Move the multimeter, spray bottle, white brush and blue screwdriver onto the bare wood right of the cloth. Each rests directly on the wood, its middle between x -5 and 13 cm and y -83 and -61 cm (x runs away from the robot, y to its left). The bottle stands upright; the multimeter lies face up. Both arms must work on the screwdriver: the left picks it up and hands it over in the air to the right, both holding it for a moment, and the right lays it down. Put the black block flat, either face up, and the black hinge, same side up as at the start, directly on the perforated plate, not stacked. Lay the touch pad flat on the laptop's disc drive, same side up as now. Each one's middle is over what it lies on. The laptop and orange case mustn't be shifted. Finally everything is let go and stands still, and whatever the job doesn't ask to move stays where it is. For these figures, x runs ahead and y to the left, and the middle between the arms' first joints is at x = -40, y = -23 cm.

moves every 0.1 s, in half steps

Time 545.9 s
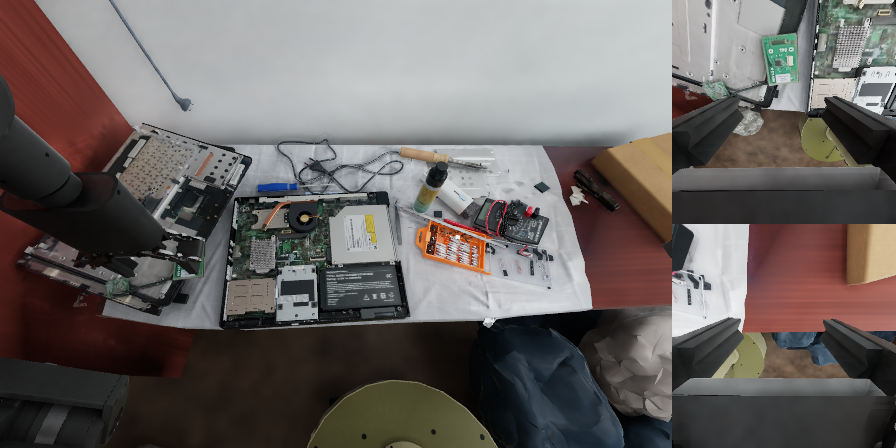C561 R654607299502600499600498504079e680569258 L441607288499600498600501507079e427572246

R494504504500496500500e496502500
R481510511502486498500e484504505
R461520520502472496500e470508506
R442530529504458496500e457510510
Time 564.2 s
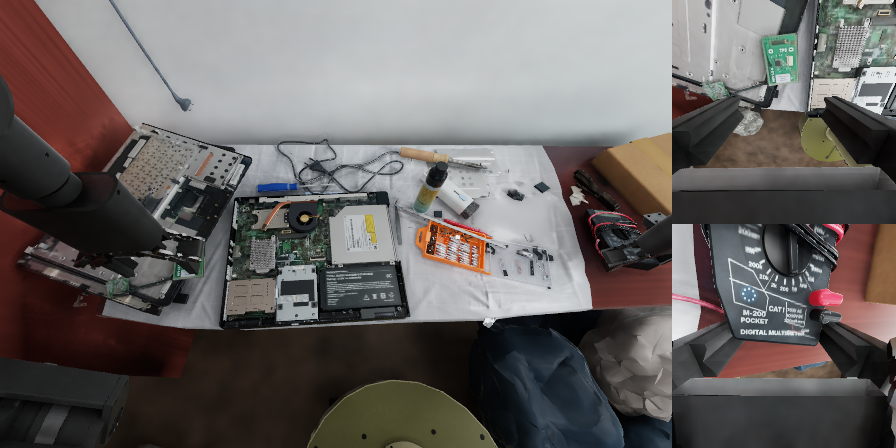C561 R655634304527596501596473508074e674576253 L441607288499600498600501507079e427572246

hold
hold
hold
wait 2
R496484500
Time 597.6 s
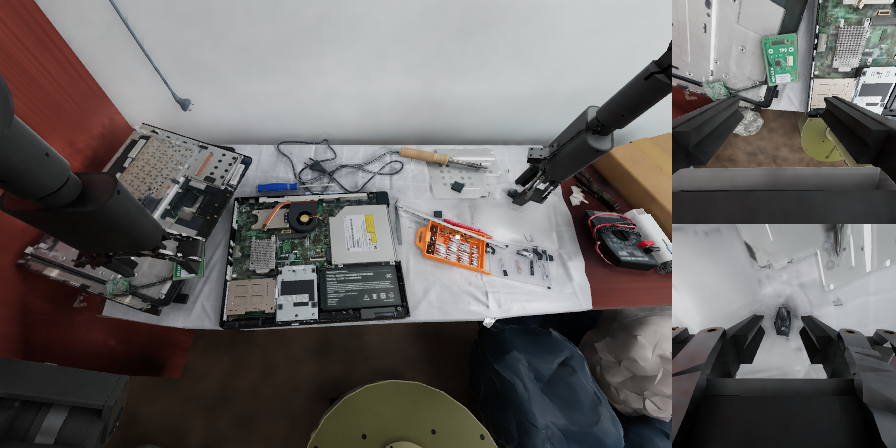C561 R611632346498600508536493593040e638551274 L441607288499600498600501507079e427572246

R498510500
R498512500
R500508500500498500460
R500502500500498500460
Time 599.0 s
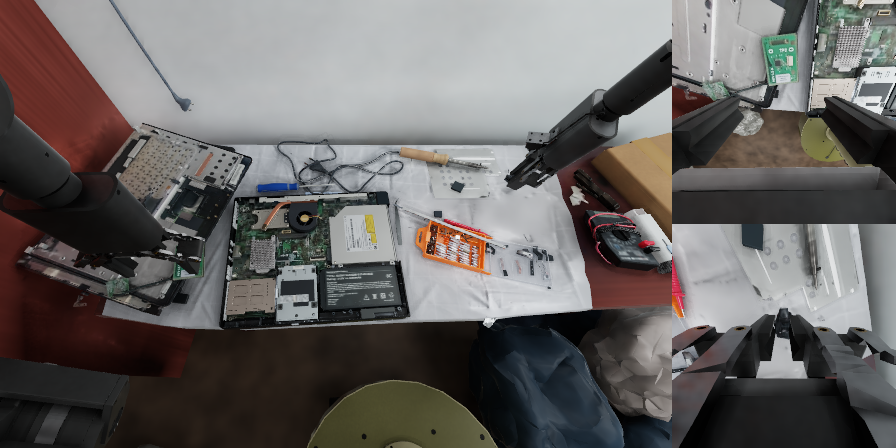C561 R604624348495599514541490591015e637552273 L441607288499600498600501507079e427572246

hold
hold
hold
R469508510504504504490e484494499
R412520527510510507490e452476499
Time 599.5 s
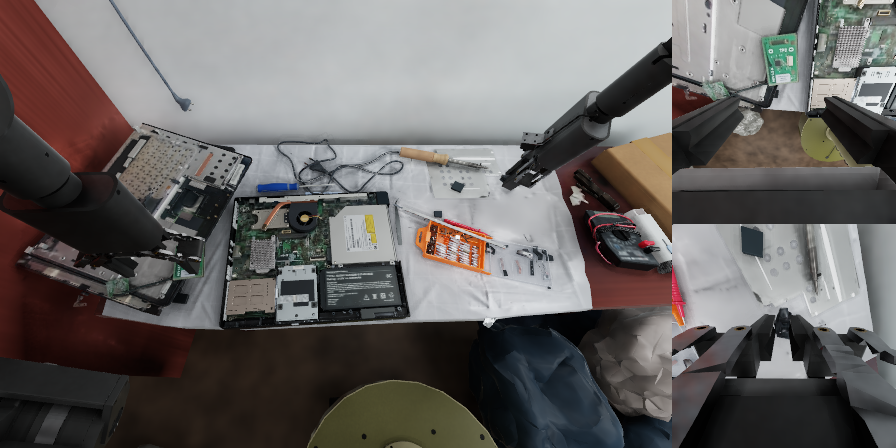C561 R599626350494599515544489589015e635551273 L441607288499600498600501507079e427572246

R400520524510508507490e442466499
R449506511e470482498
R492500504
hold
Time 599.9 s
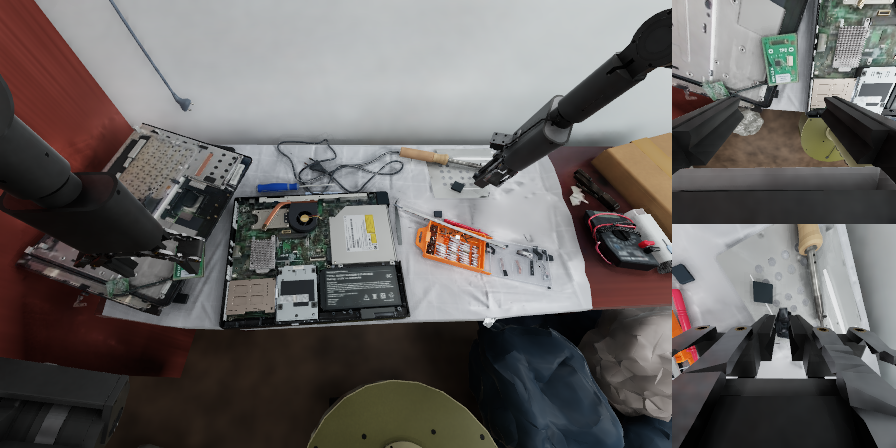C561 R588627352492598519546487588014e628548273 L441607288499600498600501507079e427572246

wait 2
R500512498
R500522498
R500516500
R498508500
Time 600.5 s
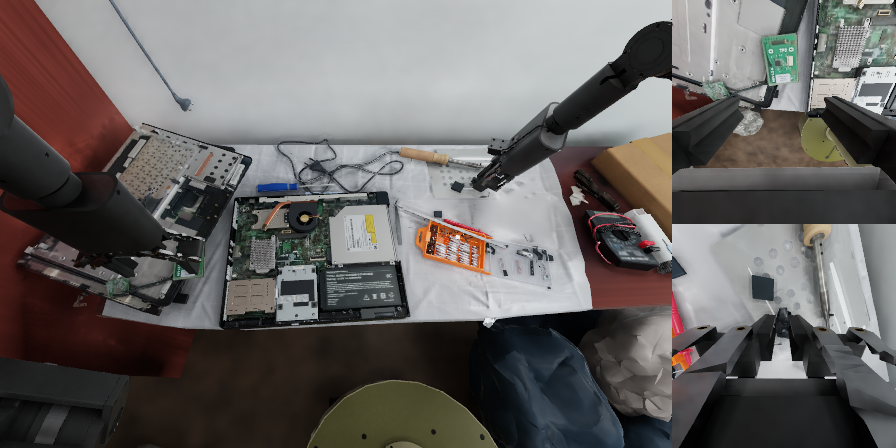C561 R589631351492598519546487588014e628549273 L441607288499600498600501507079e427572246

R498508500
R500508502
R500508500
R500504500500500500522
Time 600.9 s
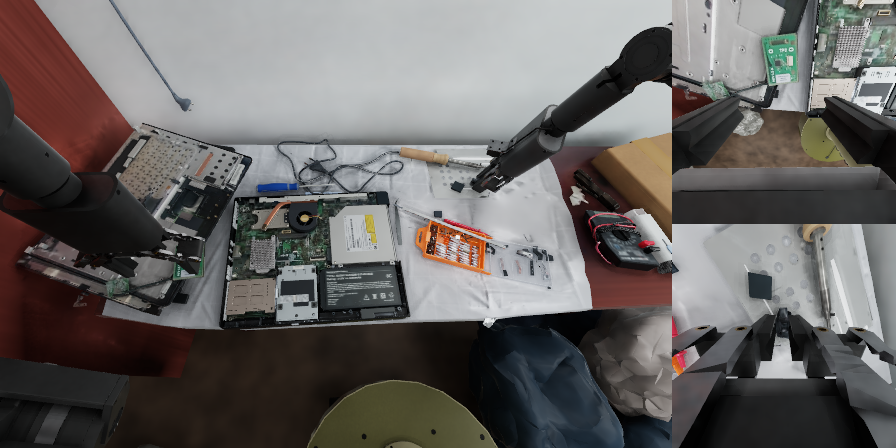C561 R589632352492598519546487588015e628549273 L441607288499600498600501507079e427572246

R500502500500500500522
R500500500500500500519
R500500500500500500505
hold
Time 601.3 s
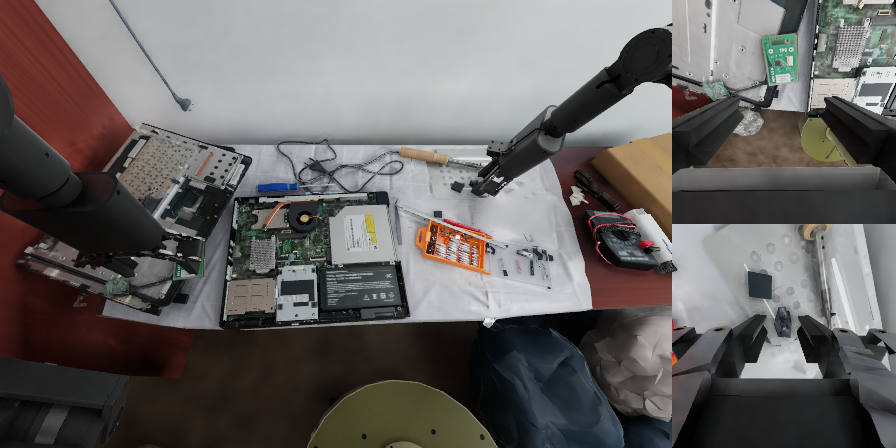C561 R589632352492598519546487588035e628549273 L441607288499600498600501507079e427572246

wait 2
R502484498
R502470494
R495462486498504502507
R489456477496508504507
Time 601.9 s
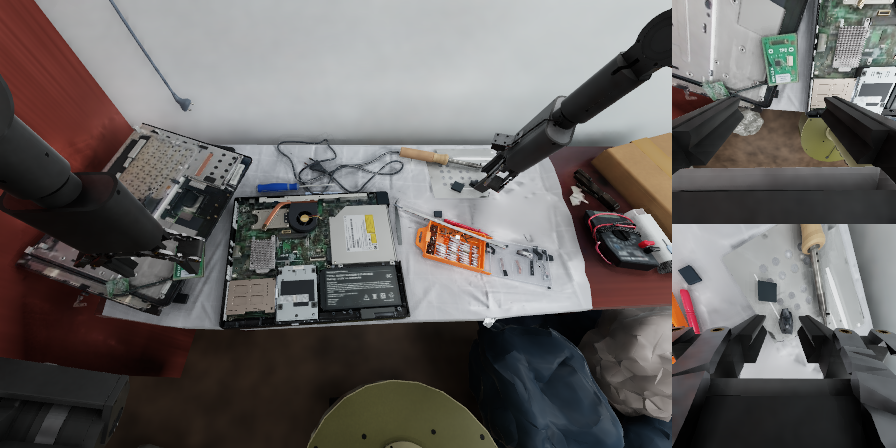C561 R588627350491598519547488587036e629550272 L441607288499600498600501507079e427572246

R493474488498504502506
R500496498
hold
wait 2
L501516514500496502500e498502498
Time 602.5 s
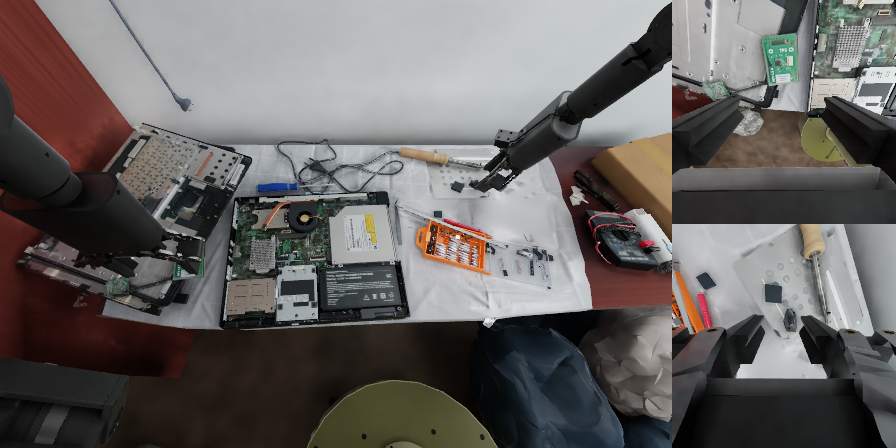C561 R587623348491598517549489587040e629550272 L441608288499600498600501508079e427572246

L501552548504490508500e498504496
L494578568507488514500e496508494
L487566553505490512500e496506494
L493528522502496506500e498502498
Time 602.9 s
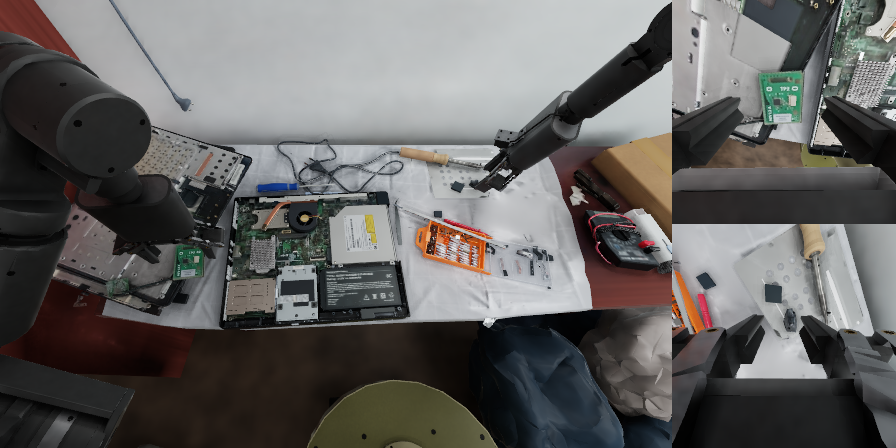C561 R587623348491598517549489587040e629550272 L440620299491600501599508515079e427573245

L498504504
hold
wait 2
L500502500500500500481
L500504500502500502481
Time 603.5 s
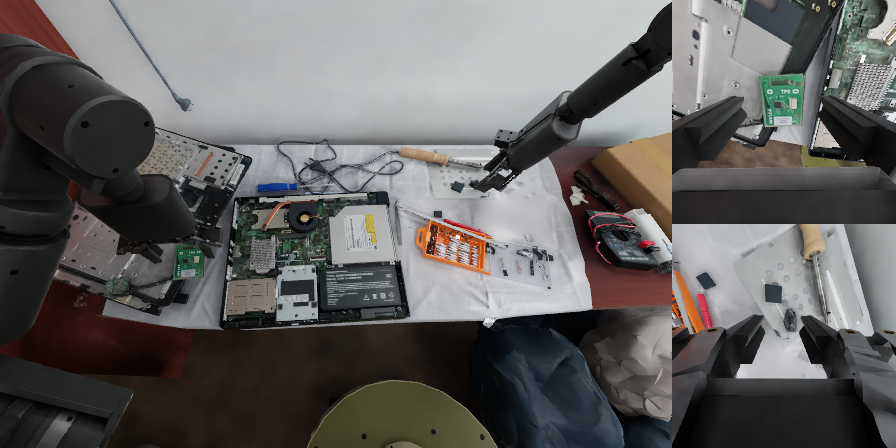C561 R587623348491598517549489587040e629550272 L440621299491600502598509515065e427573245

L500504500502500502486
L498506500
L498506500500500502500
L498506500
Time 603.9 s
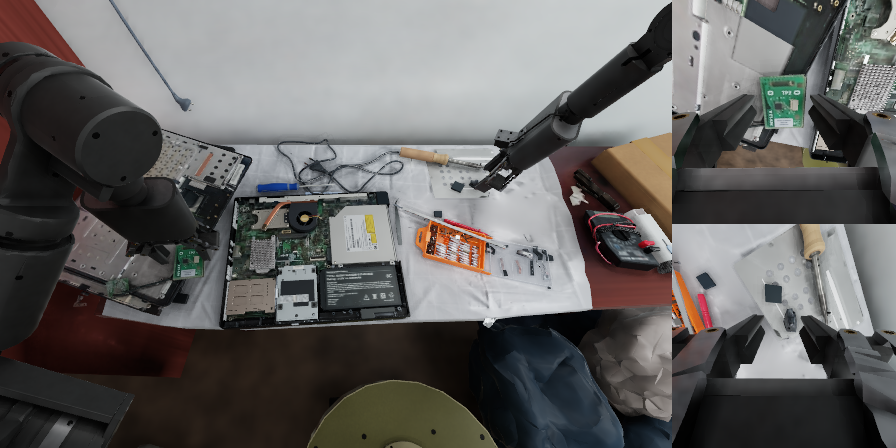C561 R587623348491598517549489587040e629550272 L440621299489599502598510515058e427574244

hold
L500504500
L500504500
L500504500
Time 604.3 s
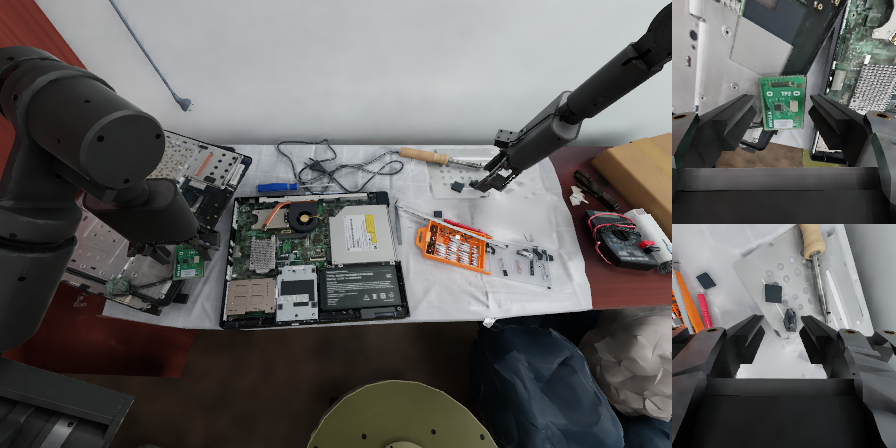C561 R587623348491598517549489587040e629550272 L440622300489599502598510515058e427574244

L500504500
L500504500
L500504500
L498506500
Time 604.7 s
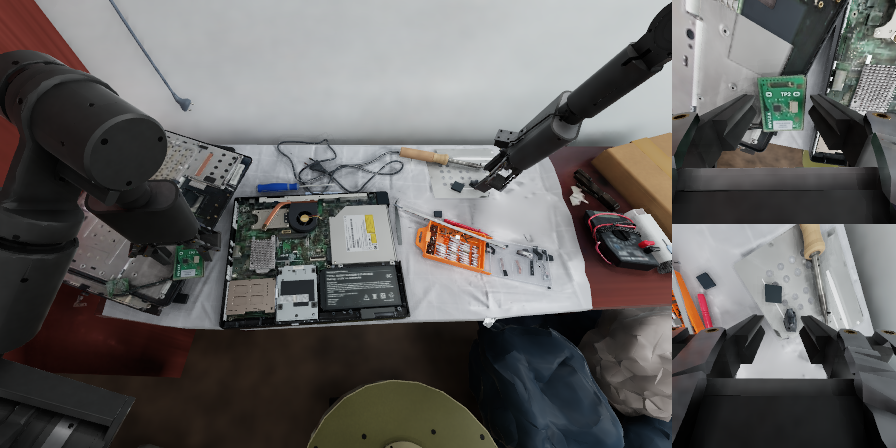C561 R587623348491598517549489587040e629550272 L440623300489599502598510515058e426574244

L498504500
L500504500
L500506500
L500506500
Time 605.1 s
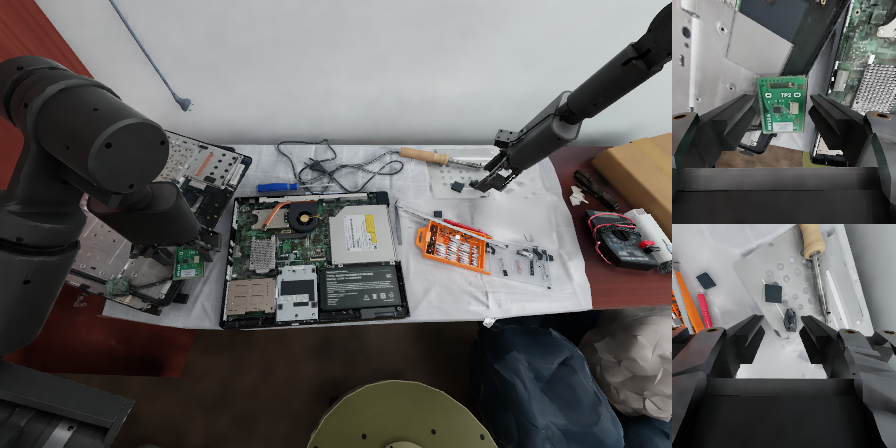C561 R587623348491598517549489587040e629550272 L440624300489599502598510515058e426575243

hold
hold
hold
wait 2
L500500500500500500477
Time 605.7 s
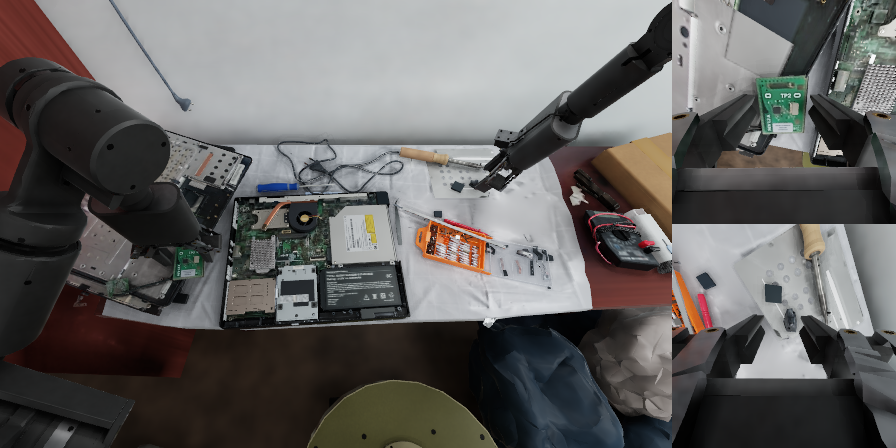C561 R587623348491598517549489587040e629550272 L440624300489599502598510515054e426575243

L498500500500500500477
L500500500500500500485
L500500500500498500486
L500500498500498500486
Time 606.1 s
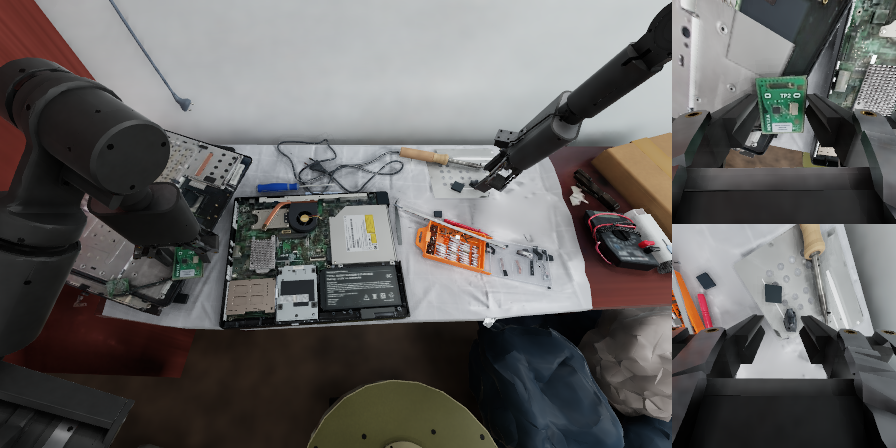C561 R587623348491598517549489587040e629550272 L439624300489599502598510515050e426575243

L500500500500500500486
L500486500
L500472498
L510462503500504500490
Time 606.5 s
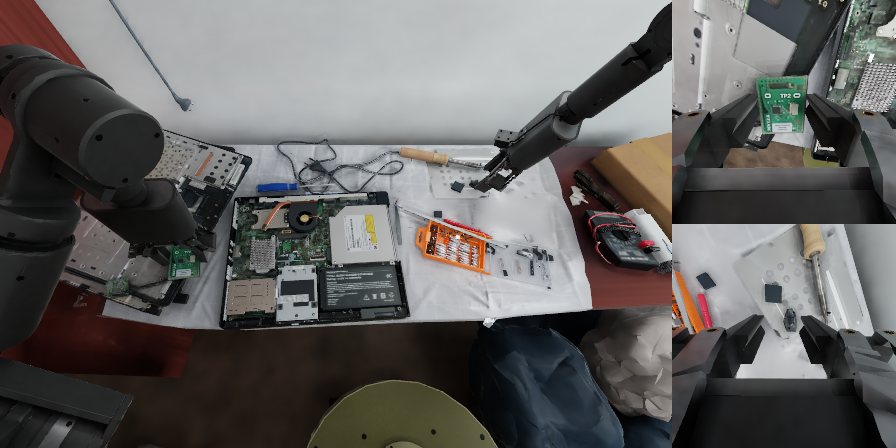C561 R587623348491598517549489587040e629550272 L439621299489599502598511515050e427574245

L520456505500508500490
L512474505
L502494502
hold
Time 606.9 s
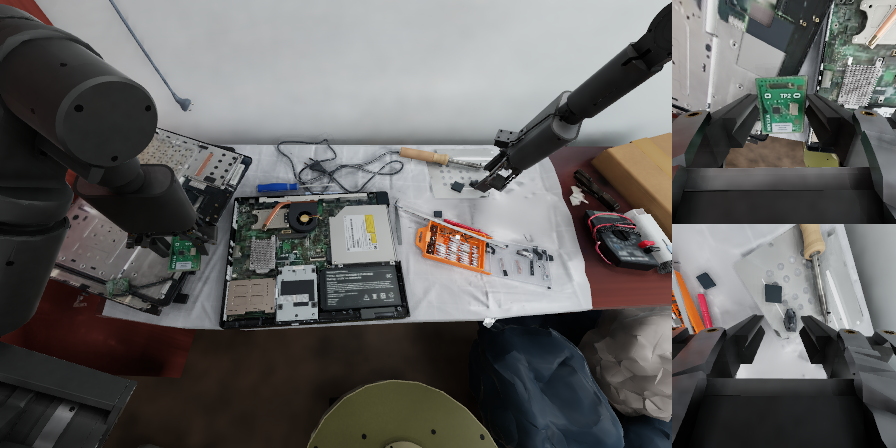C561 R587623348491598517549489587040e629550272 L442616300489599503599511512050e428571248

hold
L510502505500502500490e506500502
L535508514498512496490e519496511
L570518528494524492490e535490522
L600522538492534492490e550484533
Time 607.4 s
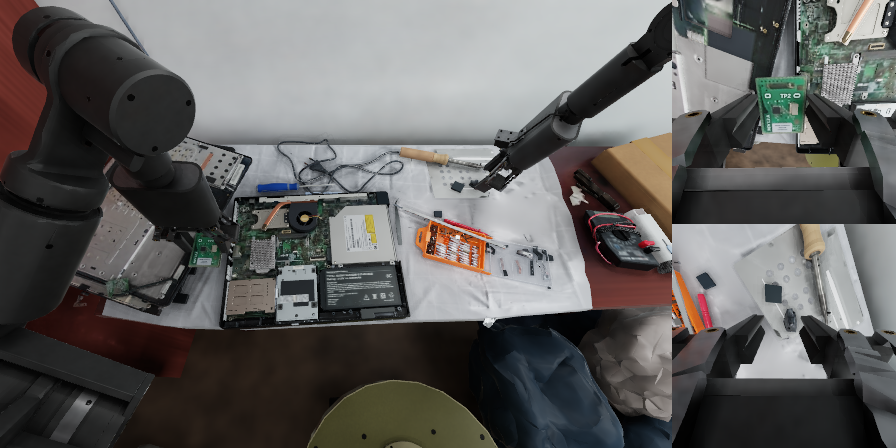C561 R587623348491598517549489587040e629550272 L452619304493600501600507498050e434570251

L624524543493542490490e564478538
L642526542495548490490e576472538
L650522539497552490490e582466537
L652516533496554492490e586456535
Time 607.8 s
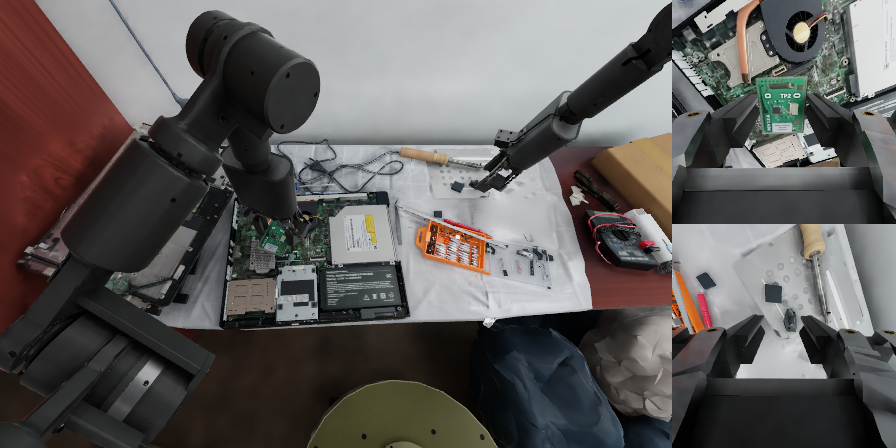C561 R587623348491598517549489587040e629550272 L483624313500600497592499460050e450563259

L647512529498552494490e590450533
L635508524500548496490e587448525
L619504517502544498490e579450519
L599500514504540498490e570454510
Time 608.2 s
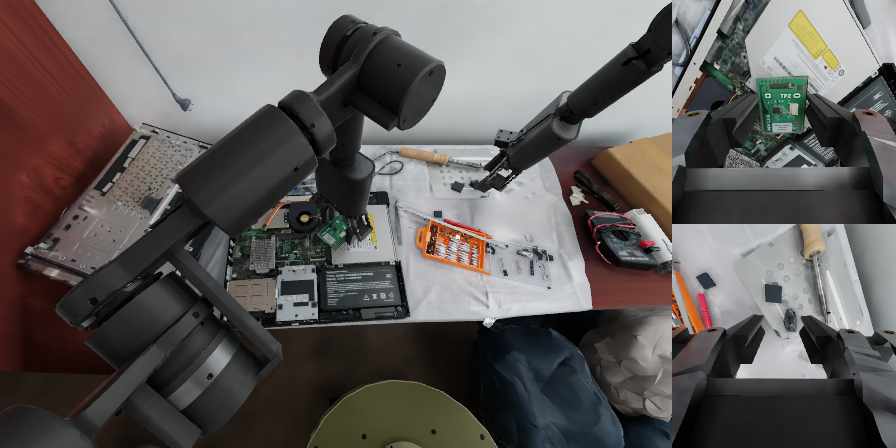C561 R587623348491598517549489587040e629550272 L510627317501600497571497430050e468553264

L576500510504532500490e556462505
L554498509504522502490e544468503
L530498506502512500490e524482501
L510500503e506496500
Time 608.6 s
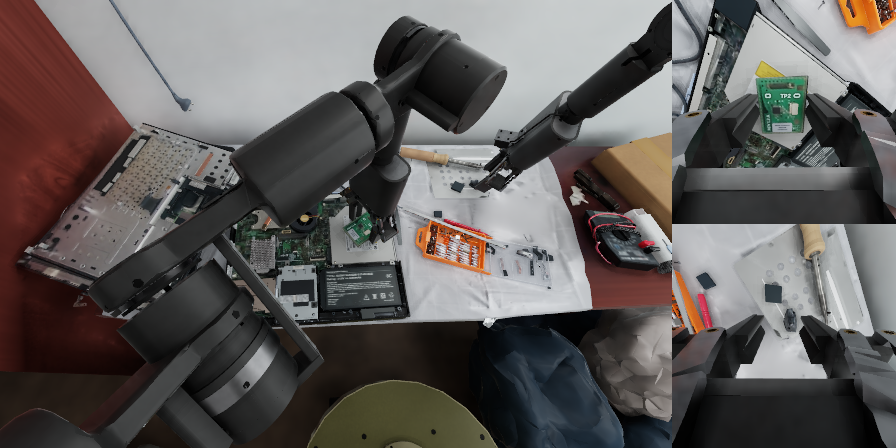C561 R587623348491598517549489587040e629550272 L521627318501600499560499420050e476547265

L502500500
hold
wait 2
L500510500
L500518500502502500490
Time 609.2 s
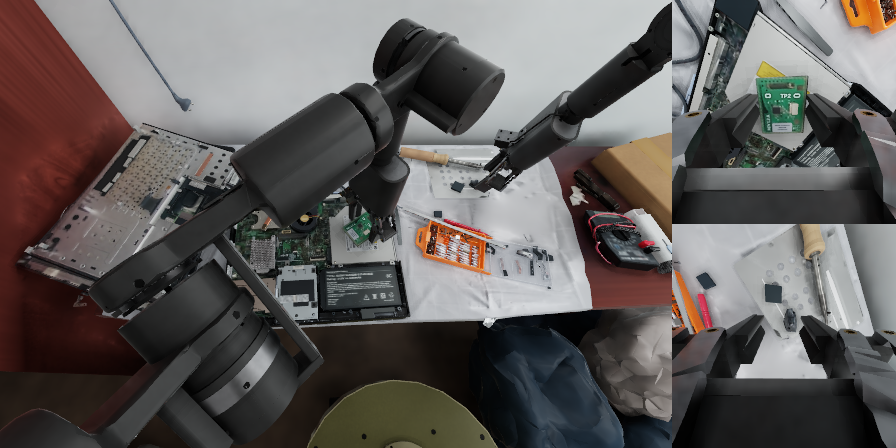C561 R587623348491598517549489587040e629550272 L521628319501600500560499420050e476547265

L500518500
L500514500
L500510500e496492504
L500508500e496490506
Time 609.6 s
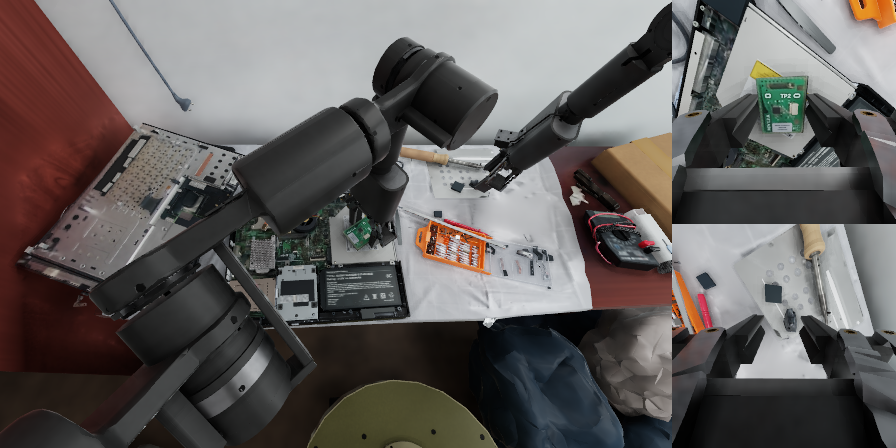C561 R587623348491598517549489587040e629550272 L521631318501600500559500419050e475548264

L498508502
L500504500500500500514
L500500500500500500512
L500500500500500500510
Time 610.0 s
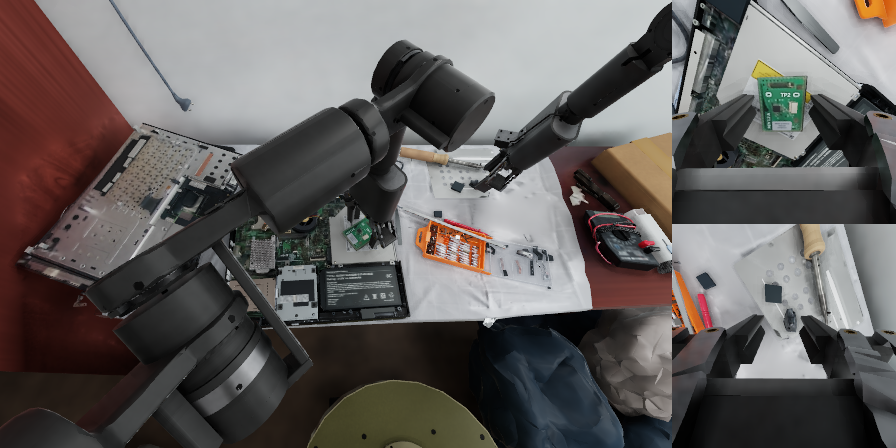C561 R587623348491598517549489587040e629550272 L521631319501600500559500419059e475548265

hold
hold
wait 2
L500488500
L498476500
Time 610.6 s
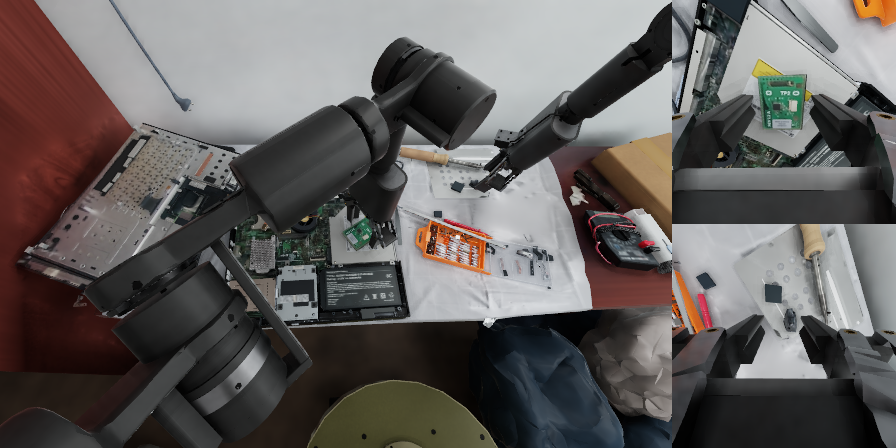C561 R587623348491598517549489587040e629550272 L520630319500600500559500419060e475547265

L492468506500504502464
L485466511502506502464
L492480508502504500475
L496496502500502500495
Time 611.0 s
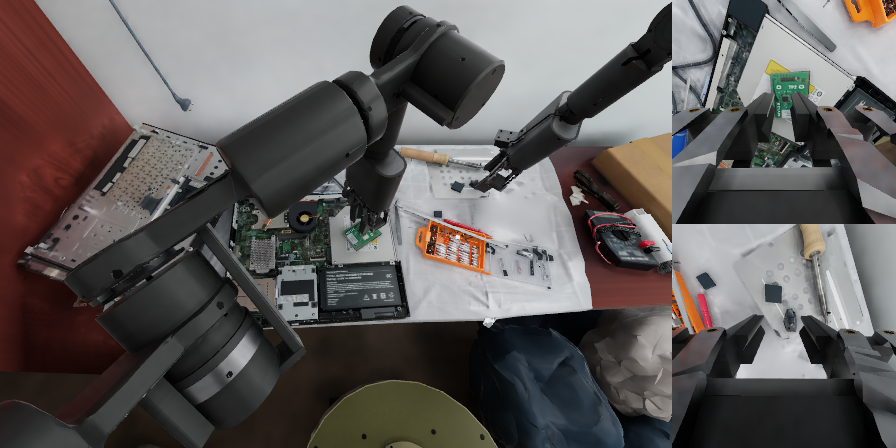C561 R587623348491598517549489587040e629550272 L518624320500600501557501418019e473545266

L500500500500500500506
hold
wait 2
L496500504e498498502
L483500517502506500500e492496504
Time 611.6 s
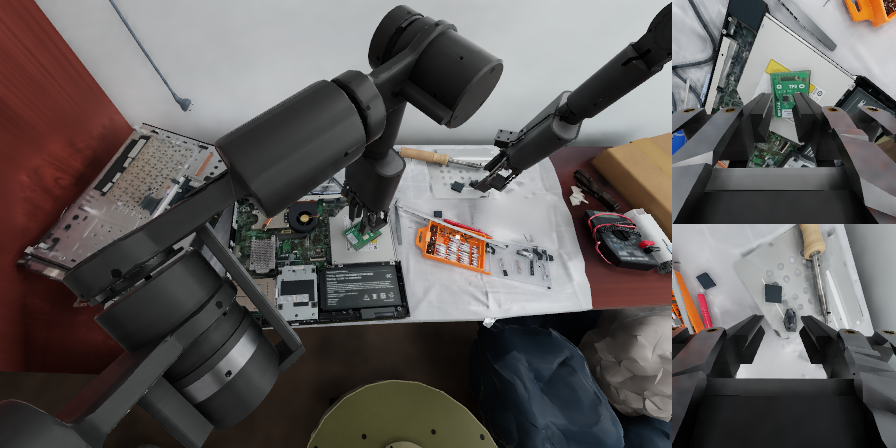C561 R587623348491598517549489587040e629550272 L518625320500600501557501418022e473545266

L466502532504516500500e484496505
L449502545504520500500e478494505
L437500554506522500500e474492506
L428500560508524500500e467492508
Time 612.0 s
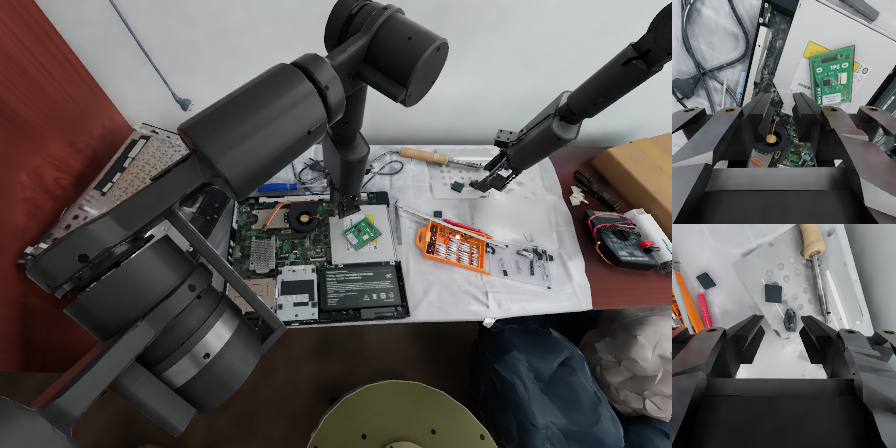C561 R587623348491598517549489587040e629550272 L508625329500600505543504410022e469543267

L420500559508526502500e468490506
L417498557508528502500e468488506
L419496553508526502500e470488506
L423496546506524504500e474486504
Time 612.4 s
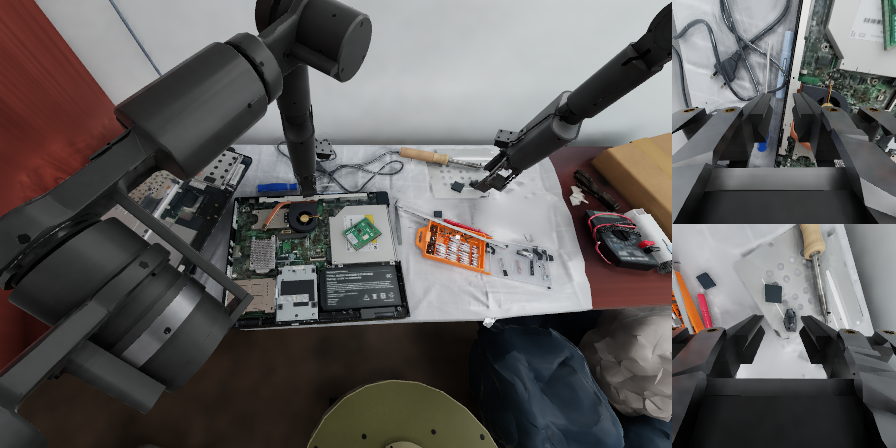C561 R587623348491598517549489587040e629550272 L489625343500599511519511402022e461541269

L434496536506520504500e480486505
L450494527504514502500e480494503
L471498516502508502500e492494502
L492498508e496500500
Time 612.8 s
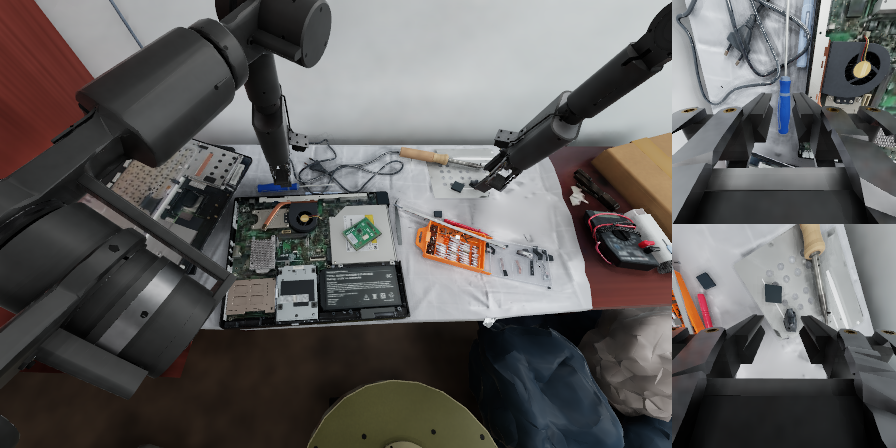C561 R587623348491598517549489587040e629550272 L479624348499599513511513401022e458539269

hold
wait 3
L498512500500504500500
L496524502500506500500
L498528502500506500500
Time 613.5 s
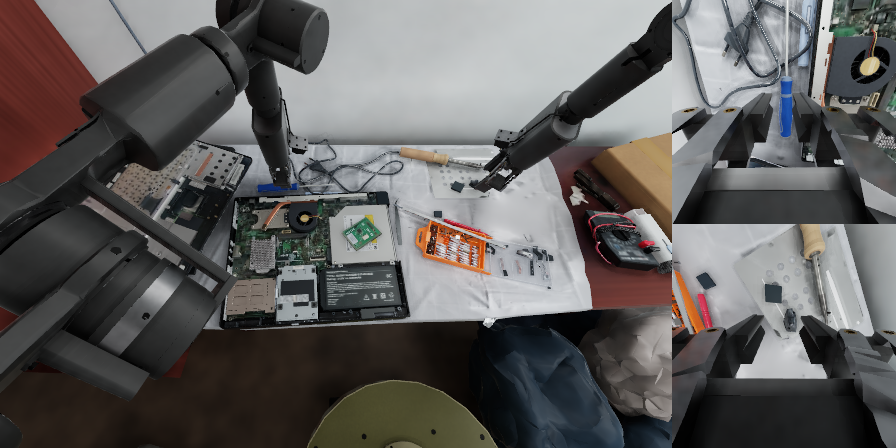C561 R587623348491598517549489587040e629550272 L479626348499599514508514401022e458540269

L498516500
L500512500
L500516500
L498516500
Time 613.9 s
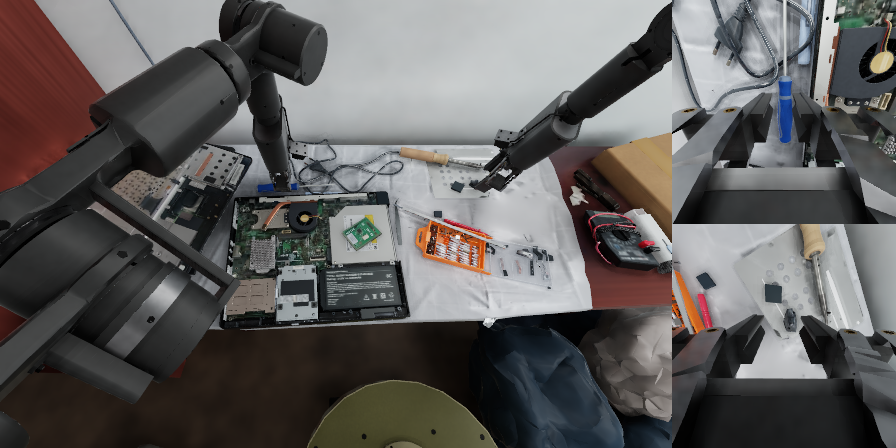C561 R587623348491598517549489587040e629550272 L479630348500599514506514401022e459541269

L500514500
L500514500
L500512500
L500512500
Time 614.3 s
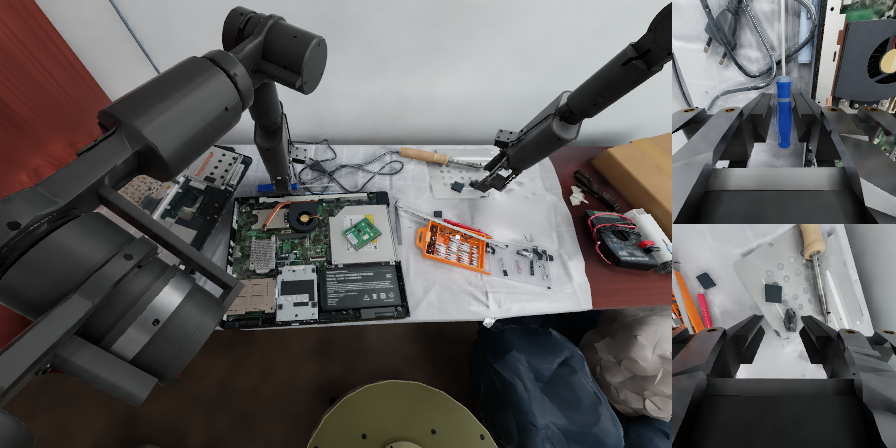C561 R587623348491598517549489587040e629550272 L478633348500599514506514401022e459541269

L502512500
L500508500500502500478
L500502502500502500478e490502499
L500500500500500500482
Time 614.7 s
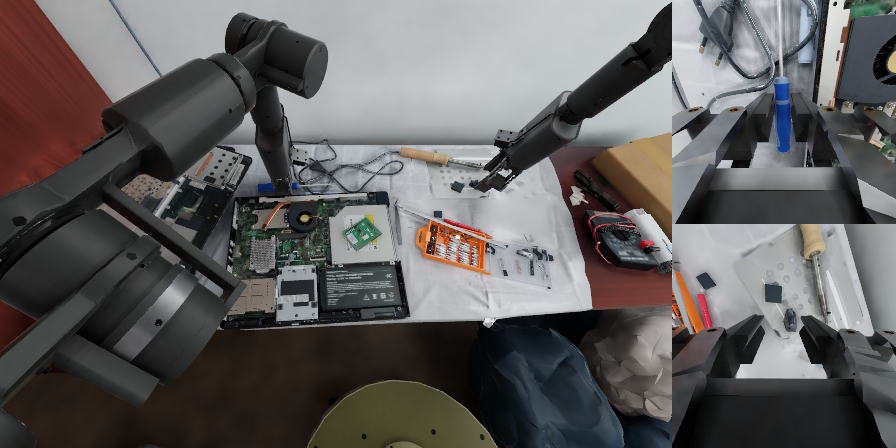C561 R587623348491598517549489587040e629550272 L479634349500599514505514401018e460540269

L500500500502500500482e490508499
L500502500500500500482
L498484496
L502464494e474510498
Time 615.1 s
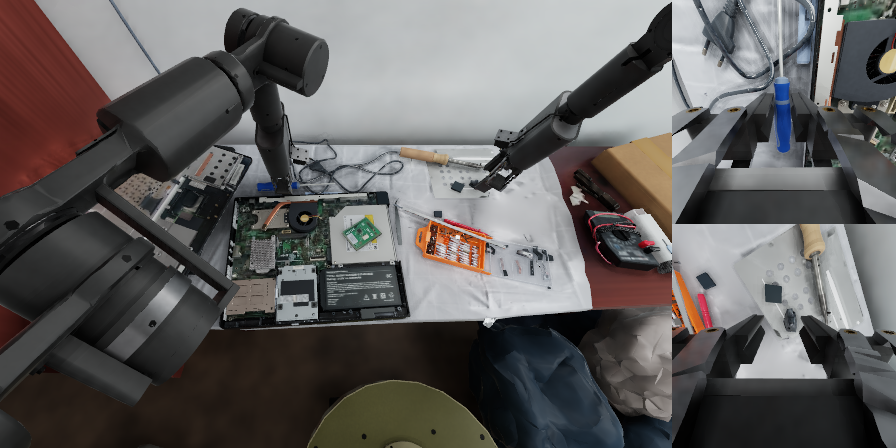C561 R587623348491598517549489587040e629550272 L479632348499599514505514401018e458541269

L507452488498496498490
L517442483496494496490
L511466491
L502492498
